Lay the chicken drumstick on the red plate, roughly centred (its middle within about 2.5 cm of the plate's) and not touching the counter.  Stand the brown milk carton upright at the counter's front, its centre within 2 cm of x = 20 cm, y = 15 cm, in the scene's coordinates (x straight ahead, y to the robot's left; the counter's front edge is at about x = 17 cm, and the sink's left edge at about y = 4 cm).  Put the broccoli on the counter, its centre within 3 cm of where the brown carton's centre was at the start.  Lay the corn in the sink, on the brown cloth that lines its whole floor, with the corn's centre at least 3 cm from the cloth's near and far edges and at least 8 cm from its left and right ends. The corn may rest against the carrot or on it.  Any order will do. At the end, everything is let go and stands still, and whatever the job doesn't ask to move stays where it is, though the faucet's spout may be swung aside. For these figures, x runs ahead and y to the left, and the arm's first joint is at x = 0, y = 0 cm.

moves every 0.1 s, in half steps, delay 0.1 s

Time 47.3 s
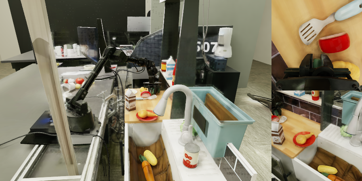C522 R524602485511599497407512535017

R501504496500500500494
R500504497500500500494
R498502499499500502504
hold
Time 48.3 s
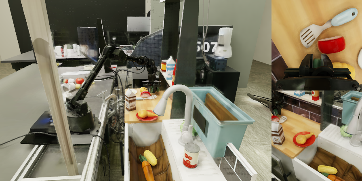C522 R522597482508599493407510536017

R475432493504512498500
R473452489504512498500
R478466485505512497500
R484476475505516497500
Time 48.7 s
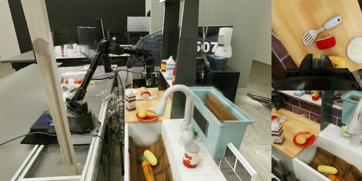C522 R519587480508599493411511544017

R489484463504520495500
R498494445504520495500
R505498435504520495500
R512494443504518495500
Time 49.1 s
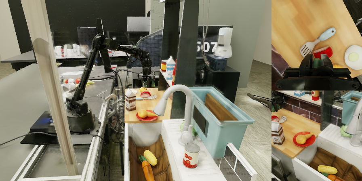C522 R514588473507599492416510553017

R517492440505518497500
R516496434504520495500
R516496431504520495500
R513498429504522495500
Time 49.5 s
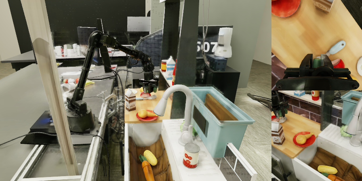C522 R515591461506599491423510563017

R509498433504522495500
R507498452502518494500
R506500467502514494500
R504506472502512494500
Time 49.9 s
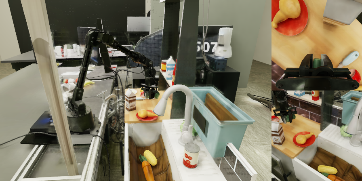C522 R515594450505599491432510572017

R503504477501510496500
R507502485501506496500
R508504493504502495500
R508506493
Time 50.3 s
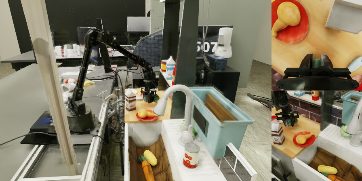C522 R514597447505599491435510576017

R508506493500502497500
R508506496
R508506496
R507508495500504497500
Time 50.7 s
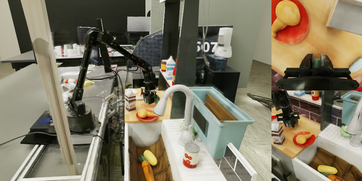C522 R515598446506600492436510576017

R507504495
R508498496
R507494498
R507494498
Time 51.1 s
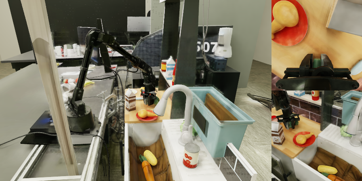C522 R514599446505599491436510577017

R507494498
R507494498
R506496499
hold
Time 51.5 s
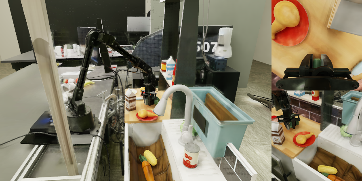C522 R515599445506599491437511577017

R503496500
hold
R503504500
R503512500
R502516501
R500514500
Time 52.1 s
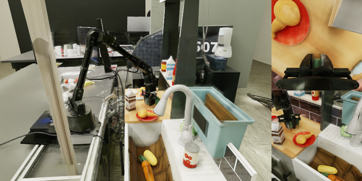C522 R516600446507599492437511577017

R500510500499500502515
R498504499499500502515
R498504499499498502510
R497504500
